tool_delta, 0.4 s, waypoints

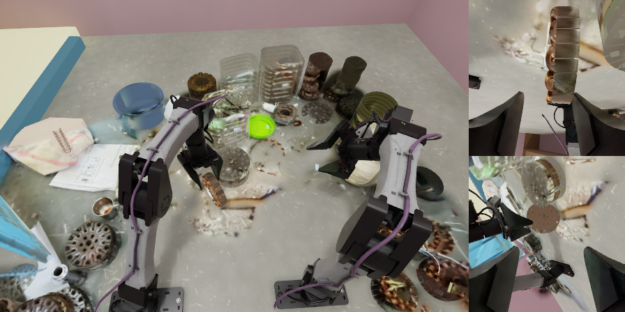R 239 602 414, -56 67 48, 52 74 -43, 75. L -81 712 401, 7 97 -21, 85 5 53, 57. Camera 837, 0 82 57, 100 0 0

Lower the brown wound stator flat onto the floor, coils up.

R500499500499500499499 L510513534496491501489
